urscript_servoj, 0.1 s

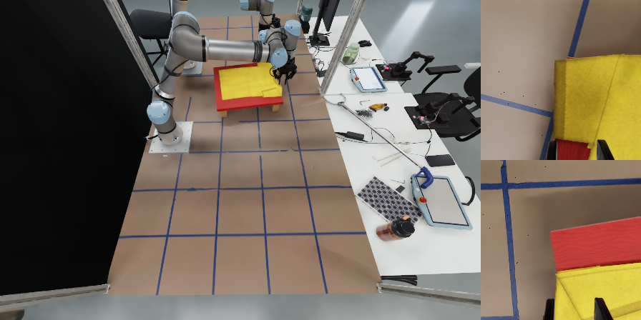R joints 99 -57 67 -100 -89 -259, 694 -129 209, 0 0 -100, -100 4 0, 33. L joints -91 -108 -89 -74 90 -17, 598 227 207, -1 0 -100, 27 -96 0, 33. Camera 468 -1109 985, -3 50 -87, 100 0 -3
servoj([1.7195, -0.9992, 1.1629, -1.7528, -1.5451, -4.5199]) # right
rq_move(158) # right
servoj([-1.5956, -1.8807, -1.5602, -1.2907, 1.5677, -0.3040]) # left
rq_move(159) # left

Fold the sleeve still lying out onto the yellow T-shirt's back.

servoj([1.7194, -0.9976, 1.1601, -1.7504, -1.5445, -4.5206]) # right
rq_move(159) # right
servoj([-1.5900, -1.8921, -1.5851, -1.2515, 1.5690, -0.2897]) # left
rq_move(160) # left
